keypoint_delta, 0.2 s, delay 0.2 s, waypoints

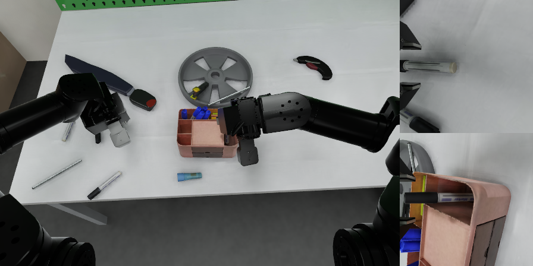R 59 722 421, -18 83 52, -97 -7 -23, 44. L -323 812 465, -12 96 24, -89 0 -45, 40. Camera 857, -4 89 46, 100 4 0

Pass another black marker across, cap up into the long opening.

R502417503480515480473495479 L499524502504501500495501498
